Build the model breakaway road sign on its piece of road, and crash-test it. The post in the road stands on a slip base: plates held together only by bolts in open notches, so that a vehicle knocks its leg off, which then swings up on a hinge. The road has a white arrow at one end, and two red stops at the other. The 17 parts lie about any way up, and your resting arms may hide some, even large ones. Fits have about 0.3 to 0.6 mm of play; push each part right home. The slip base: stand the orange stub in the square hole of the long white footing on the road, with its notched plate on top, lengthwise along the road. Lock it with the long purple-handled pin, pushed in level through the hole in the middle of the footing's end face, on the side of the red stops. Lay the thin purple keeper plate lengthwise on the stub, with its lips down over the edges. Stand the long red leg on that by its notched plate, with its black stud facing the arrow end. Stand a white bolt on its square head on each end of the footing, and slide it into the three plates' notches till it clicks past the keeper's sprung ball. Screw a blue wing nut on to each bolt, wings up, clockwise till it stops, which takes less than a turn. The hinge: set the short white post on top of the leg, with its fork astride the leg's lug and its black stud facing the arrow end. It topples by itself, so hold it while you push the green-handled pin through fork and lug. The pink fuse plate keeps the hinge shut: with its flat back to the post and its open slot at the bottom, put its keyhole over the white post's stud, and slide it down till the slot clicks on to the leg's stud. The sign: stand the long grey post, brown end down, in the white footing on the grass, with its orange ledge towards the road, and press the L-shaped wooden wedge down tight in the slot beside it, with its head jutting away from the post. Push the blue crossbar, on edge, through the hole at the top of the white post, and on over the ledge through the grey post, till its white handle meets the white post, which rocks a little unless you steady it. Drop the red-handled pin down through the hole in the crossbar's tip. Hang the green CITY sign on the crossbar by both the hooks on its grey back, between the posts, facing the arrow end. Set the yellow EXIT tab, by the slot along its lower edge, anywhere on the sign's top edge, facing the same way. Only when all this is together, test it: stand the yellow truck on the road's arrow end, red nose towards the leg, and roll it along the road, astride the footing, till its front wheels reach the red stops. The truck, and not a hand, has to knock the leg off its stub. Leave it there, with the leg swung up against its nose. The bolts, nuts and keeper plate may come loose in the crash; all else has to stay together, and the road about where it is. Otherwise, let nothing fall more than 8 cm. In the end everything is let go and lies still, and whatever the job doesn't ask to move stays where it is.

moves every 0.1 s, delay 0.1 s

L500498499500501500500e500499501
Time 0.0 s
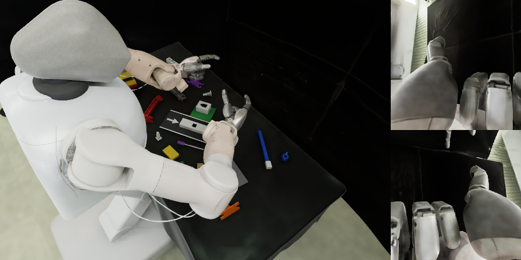C553 R537697442478491597416451476095e511659322 L517686477591485462541533585098e397653473

L501494496501504501500e499495502
L502488493502509501500e497491504
L502483490502513502500e496486506
L501481486504517505500e494482508
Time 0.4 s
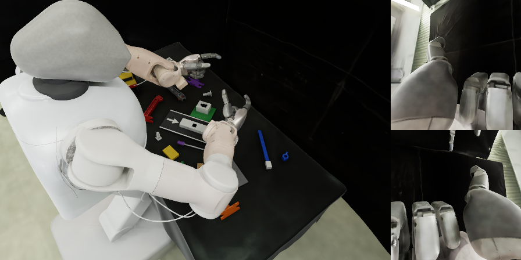C553 R537697442478491597416451476095e511659322 L518683475588487454548532582098e396650475

L497480483506520507500e492478508
L492483482508521510500e490476508
L486487482512522513500e487475508
L478492485515522516500e485473507
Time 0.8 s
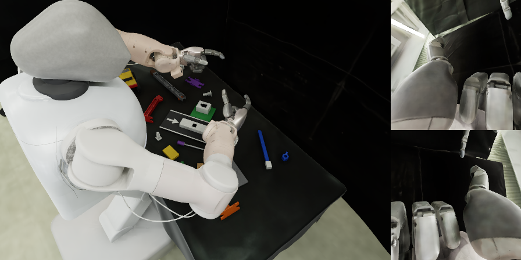C553 R537697442478491597416451476095e511659322 L516675467570504428567532567098e392641478

L470500491518520520500e483473506
L463505499521518522500e481473504
L456509510524516524500e480475503
L451511521526513525500e480477501
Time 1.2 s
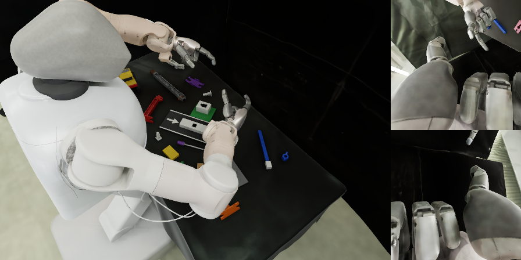C553 R537697442478491597416451476095e511659322 L502676464538544419575538555098e385630480

L447511532527510525500e479479500
L445507540528507525500e479481498
L445502546528504523500e479484497
L447496549527502521500e480487497
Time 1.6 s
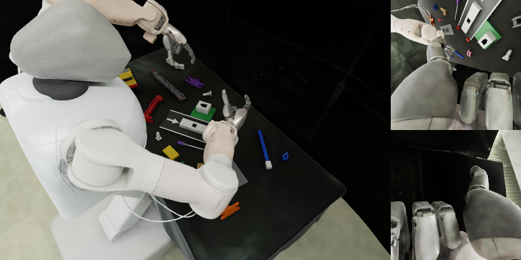C553 R537697442478491597416451476095e511659322 L478681478503582442567541562098e376621480

L451492547525500519500e482490497
L457488542522499516500e485492497
L464487535518499513500e488494497
L474489525512499509500e491496498
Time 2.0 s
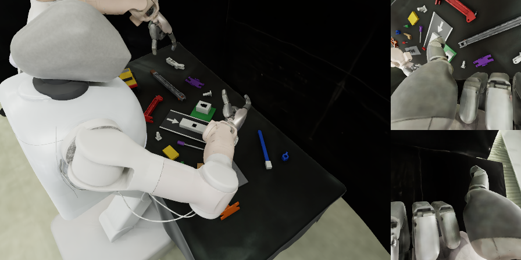C553 R537697442478491597416451476095e511659322 L458677497478594474557534575098e369617478

L485493515507499505500e495498499
L495498506503499502500e499499500
hold
hold
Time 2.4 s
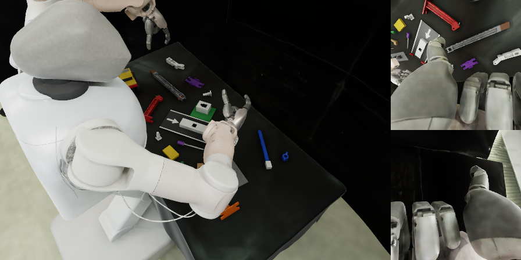C553 R537697442478491597416451476095e511659321 L453675503472594483554530579098e367616478

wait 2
R499497500500498499500e501497499
R496488500499494497500e504490495
R491477498497488495500e507481490
R487470494494483493500e509473485
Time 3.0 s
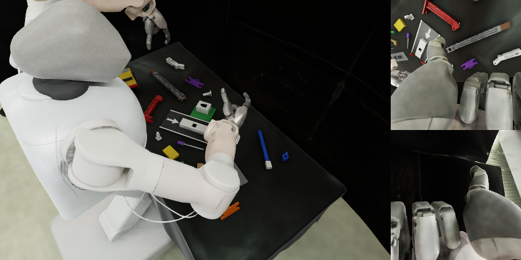C553 R535693442471493595416454471095e513656320 L453675503472594483554530579098e367616478

R483468488491480490500e509466480
R480470479487477487500e506462475
R479475468483477484500e502460469
R482482457479479481500e497461465
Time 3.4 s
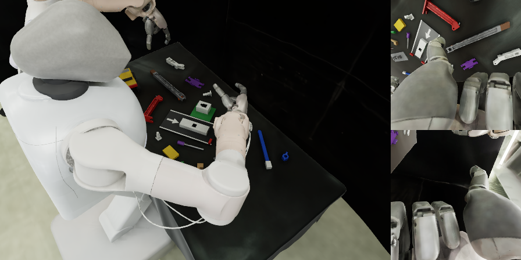C553 R526681435442515580422461451095e515642310 L453675503472594483554530579098e367616478

R487491447476481479500e491465462
R494498439474485478500e486471461
R501501434473489476500e482478460
R508501434474492475500e479485462
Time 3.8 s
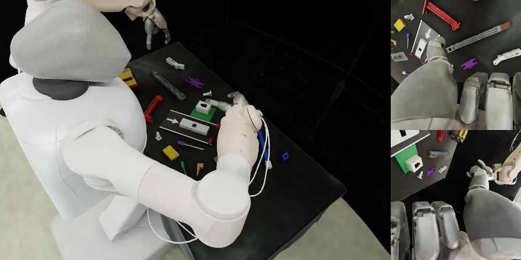C553 R520678411437561548424465445095e511628295 L453675503472594483554530579098e367616478

R513501436476496476500e478492466
R516498442478499477500e479499470
R517495450482500479500e481504476
R516495460486501482500e484506481
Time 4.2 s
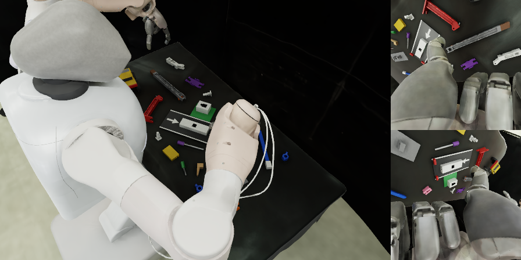C553 R526679385463591517417475451095e503625281 L453675503472594483554530579098e367616478

R513494472490501487500e489505487
R507496484495501493500e494503493
R502499494498501497500e497501497
hold
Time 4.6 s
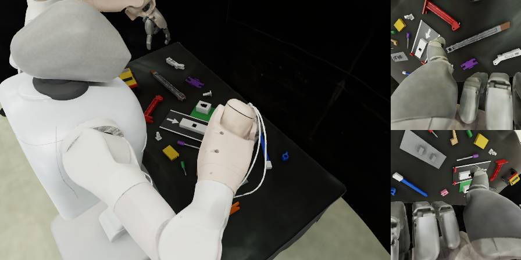C553 R530677374478597506412483455095e498627276 L453675503472594483554530579098e367616478

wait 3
Re500500500
R497501501501500502500e500501499
R493503501502500505500e499501499
R489505502503501508500e499502499
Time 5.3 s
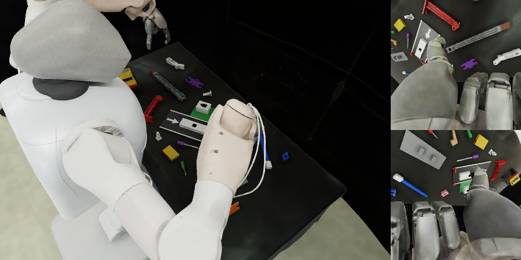C553 R529678374477597506413482455095e498627276 L453675503472594483554530579098e367616478

R486505503503502510500e499503499
R483506504504502511500e498503498
R481507504505503513500e497503497
R478506504505503516500e497504497
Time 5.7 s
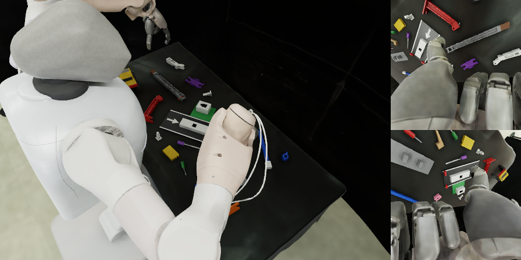C553 R522680376462592511415470456095e498628275 L453675503472594483554530579098e367616478

R477504505506504517500e497504497
R476503506507506519500e496505496
R475502506507506520500e496504496
R476500506507507521500e496504496
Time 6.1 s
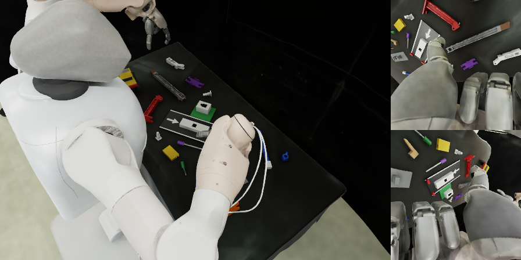C553 R512682378440577523423452458095e496630273 L453675503472594483554530579098e367616478

R477497507507508523500e495504496
R478494507507510524500e495504495
R482493506507511525500e493505494
R486492506507512525500e494504495
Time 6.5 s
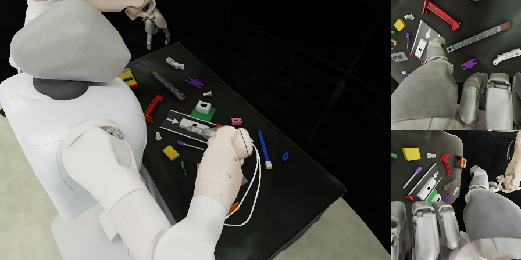C553 R502680381421548538439431461095e494632271 L453675503472594483554530579098e367616478

R490490507506514526500e493504494
R493489506506515527500e493503494
R498490505506516527500e492502494
R504491503505517527500e492502494
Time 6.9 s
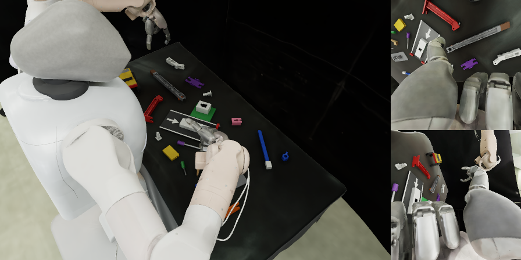C553 R498675384420510559463414464095e491633269 L453675503472594483554530579098e367616478

R509493502504518528500e491502494
R513495500503519528500e491501494
R517498497502520527500e491500494
R520503495502520527500e491500494
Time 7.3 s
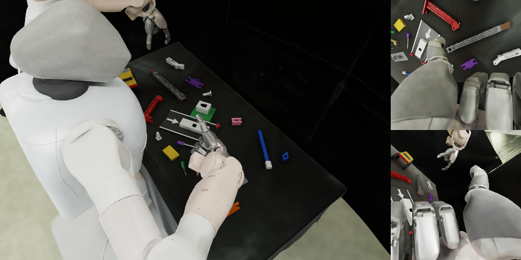C553 R502672384442476578492407465095e487634266 L453675503472594483554530579098e367616478

R523507492501521528500e491500494
R525511489499521528500e491498494
R525515486499521527500e491498494
R524520482498521527500e491497494
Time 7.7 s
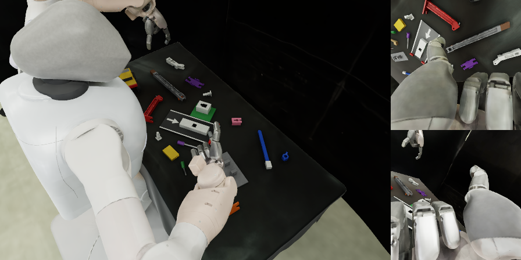C553 R512675380483459590520410462095e483633264 L453675503472594483554530579098e367616478

R523524479497520527500e491496495
R521526477497520526500e491496495
R518529475497520525500e491496495
R514531472496520525500e491495495
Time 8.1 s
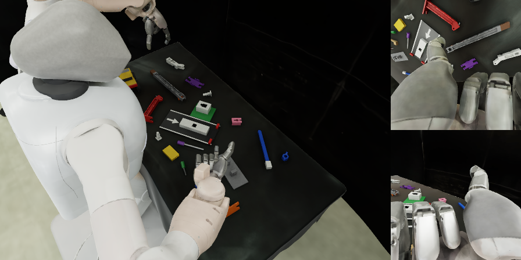C553 R522686371528464589543421455095e479632262 L453675503472594483554530579098e367616478

R511532470496519525500e491494496
R507533470496518524500e492495496
R504533469496518523500e492494497
R500531469496517522500e493493497
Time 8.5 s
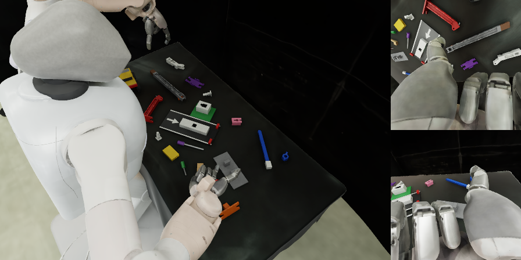C553 R526700358562486577555438445095e476629260 L453675503472594483554530579098e367616478

R497530469496516521500e493493497
R495528469496515520500e493494497
R492527471496514519500e494494498
R490524473497513518500e495494498
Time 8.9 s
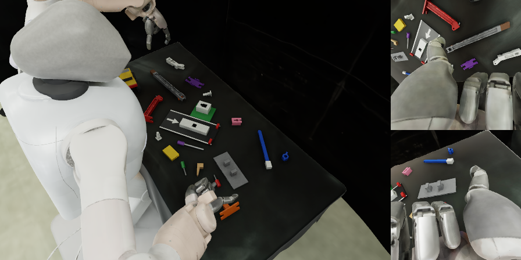C553 R525712345579512560558452434095e473627259 L453675503472594483554530579098e367616478

R489521475498512516500e495494498
R489519476498511514500e495494499
R489517478497510513500e496494499
R489514481498509512500e496495499
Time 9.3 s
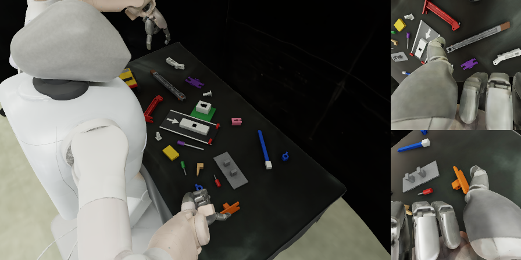C553 R520721335583533545555464425095e471624258 L453675503472594483554530579098e367616478

R490511485499507510500e497496499
R491509487499506508500e498496500
R493507489499505506500e498497500
R495505493499503505500e498498500
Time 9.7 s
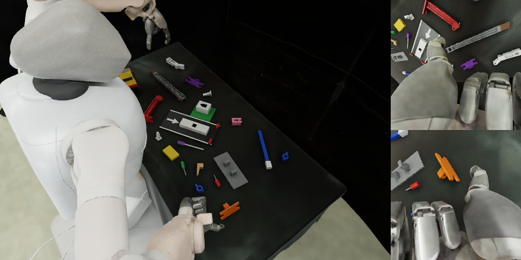C553 R516726329582545536551470420095e470622258 L453675503472594483554530579098e367616478

R497503496499502503500e499499500
R499501498e499499500
hold
hold
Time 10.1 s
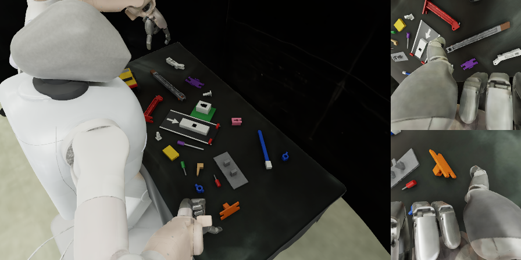C553 R515727327581548533551471419095e470622258 L453675503472594483554530579098e367616478

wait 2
R500500500500500500460
R500500500500500500460
R500500500500500500460
R500500500500500500468
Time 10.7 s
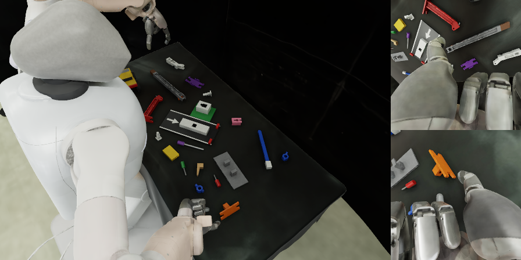C553 R515727327581548533550471419045e469622258 L453675503472594483554530579098e367616478

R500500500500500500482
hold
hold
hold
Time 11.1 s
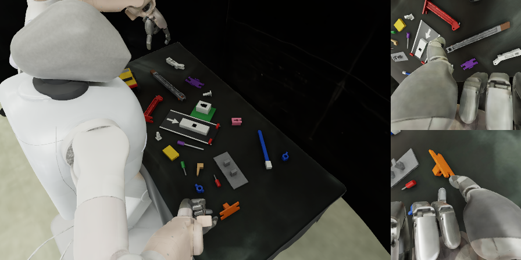C553 R515727327581548533550471419020e470622258 L453675503472594483554530579098e367616478

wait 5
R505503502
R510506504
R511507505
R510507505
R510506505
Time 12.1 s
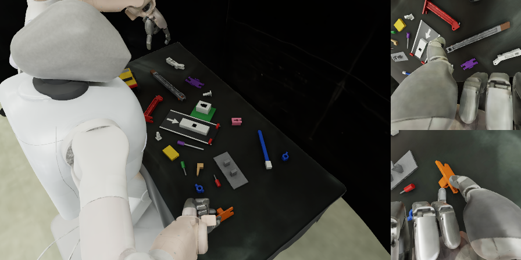C553 R518729329581548533550471419020e473624259 L453675503472594483554530579098e367616478

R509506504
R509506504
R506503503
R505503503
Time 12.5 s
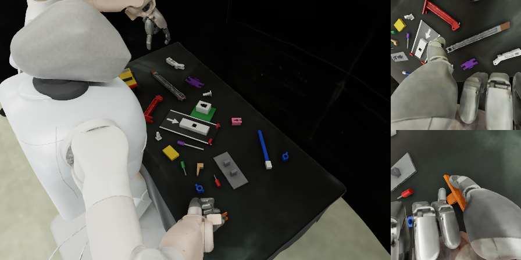C553 R522732330581548533550471419020e478627261 L453675503472594483554530579098e367616478

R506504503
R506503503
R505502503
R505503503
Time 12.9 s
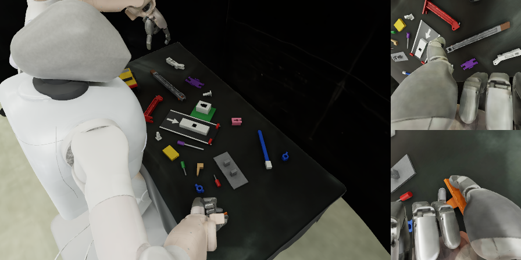C553 R525733331581548533550471419020e480628262 L453675503472594483554530579098e367616478

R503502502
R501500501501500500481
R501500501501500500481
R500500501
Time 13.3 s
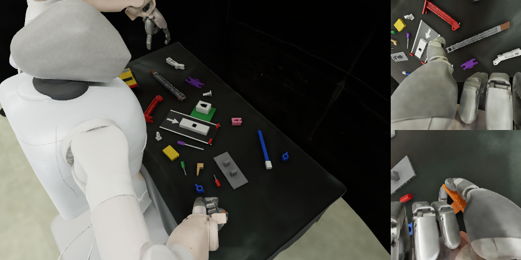C553 R526733332581548533550471418004e481628262 L453675503472594483554530579098e367616478

hold
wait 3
R500498500
R500496500
R500491500
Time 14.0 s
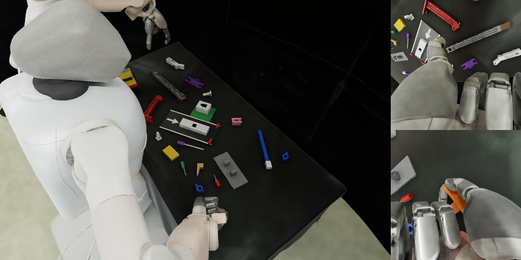C553 R526733332581548533550472418004e480628262 L453675503472594483554530579098e367616478

R500487500
R501486499
R501490499
R500496500
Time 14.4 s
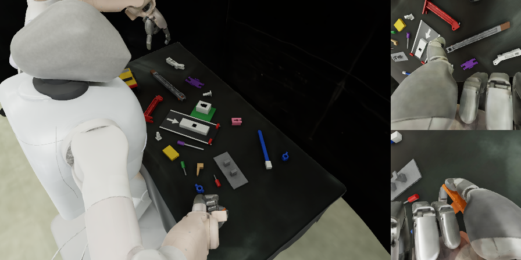C553 R526728332581548533550472418004e477626260 L453675503472594483554530579098e367616478

hold
hold
hold
R505501503498500500499
R510502507497500499499
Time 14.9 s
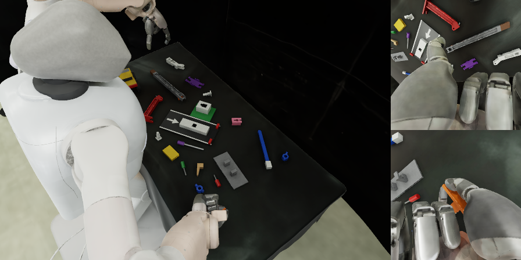C553 R526728332581548533550471419004e476626260 L453675503472594483554530579098e367616478

R511502509497499499499
R510502507497499499499
R508502506497500499499
R508502506497500499499
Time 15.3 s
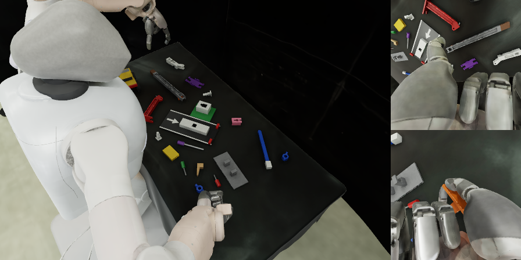C553 R530729335581549531551467420004e480628262 L453675503472594483554530579098e367616478

R508501506
R507501506498500500499
R507501505
R506501505498499499499
